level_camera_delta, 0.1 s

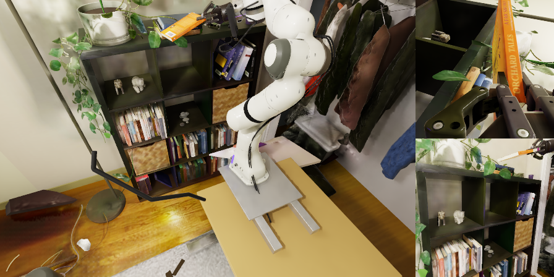R -38 356 1189, -95 29 9, -30 -94 -14, 18. Camera 1211, 0 70 71, 100 0 0

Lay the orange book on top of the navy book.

R498485530489503523482
